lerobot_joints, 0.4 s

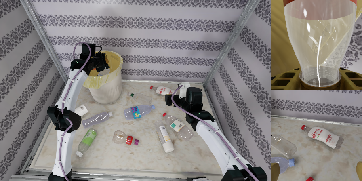R joints 6 77 59 -11 0 0, 421 -248 245, 87 12 -48, 14 -99 1, 93. L joints -8 136 154 -48 12 -114, 620 168 315, 80 -32 -51, 59 28 75, 37. Camera -65 -26 848, 65 1 -76, 3 -100 1
{"right_j1.pos": 5.6, "right_j2.pos": 77.5, "right_j3.pos": 59.5, "right_j4.pos": -10.9, "right_j5.pos": -0.1, "right_j6.pos": -0.2, "right_grip.pos": 99, "left_j1.pos": -7.9, "left_j2.pos": 136.3, "left_j3.pos": 153.8, "left_j4.pos": -47.9, "left_j5.pos": 12.0, "left_j6.pos": -113.7, "left_grip.pos": 40}

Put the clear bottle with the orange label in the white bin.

{"right_j1.pos": 5.6, "right_j2.pos": 77.5, "right_j3.pos": 59.5, "right_j4.pos": -10.9, "right_j5.pos": -0.1, "right_j6.pos": -0.2, "right_grip.pos": 100, "left_j1.pos": -7.2, "left_j2.pos": 143.1, "left_j3.pos": 157.0, "left_j4.pos": -50.2, "left_j5.pos": 10.4, "left_j6.pos": -115.8, "left_grip.pos": 4}
